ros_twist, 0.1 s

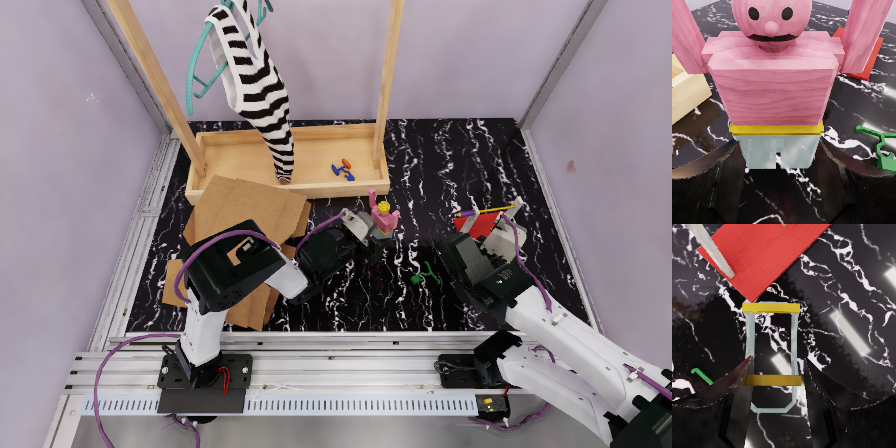R 211 -302 108, 66 -48 -58, -59 -81 -1, 40. L 307 -87 95, 61 -79 -2, -79 -61 0, 54. Camera -118 7 853, 51 2 -86, 0 -100 -2

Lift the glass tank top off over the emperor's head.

right_twist: {linear: {x: -0.005, y: -0.025, z: -0.089}, angular: {x: 0.02, y: -0.02, z: -0.15}}
right_gripper: {position: 0.034}
left_twist: {linear: {x: 0.000, y: 0.000, z: 0.000}, angular: {x: 0.00, y: 0.00, z: 0.00}}
left_gripper: {position: 0.014}
